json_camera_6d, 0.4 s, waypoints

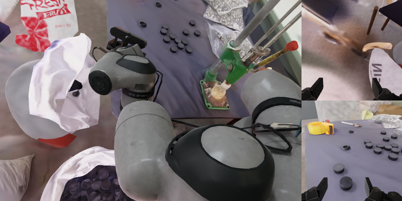R -77 -217 849, 16 -49 86, 91 41 7, 71. L -644 140 48, -52 6 85, 78 -38 50, 89. Camera 690, 29 -48 -82
{"right": {"position": [-0.077, -0.217, 0.849], "rotation": [0.387, -0.766, -0.513, 0.908, 0.412, 0.069], "gripper": 0.071}, "left": {"position": [-0.644, 0.140, 0.048], "rotation": [-0.353, -0.924, -0.146, 0.779, -0.376, 0.501], "gripper": 0.089}}

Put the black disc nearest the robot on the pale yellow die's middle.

{"right": {"position": [-0.081, -0.218, 0.852], "rotation": [0.381, -0.769, -0.514, 0.913, 0.402, 0.075], "gripper": 0.071}, "left": {"position": [-0.644, 0.140, 0.048], "rotation": [-0.353, -0.924, -0.146, 0.779, -0.376, 0.501], "gripper": 0.089}}
